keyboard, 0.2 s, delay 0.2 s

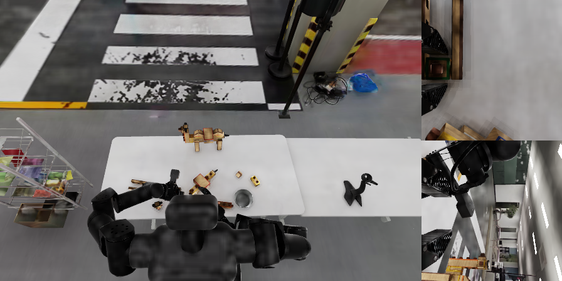R -61 1181 411, -67 1 74, 74 -1 67, 47. L -190 1402 483, 6 95 31, 99 -1 -16, 41. Camera 1429, 1 85 53, 100 -2 0

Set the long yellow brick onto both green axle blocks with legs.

R> d47 w1 L> r14 z6
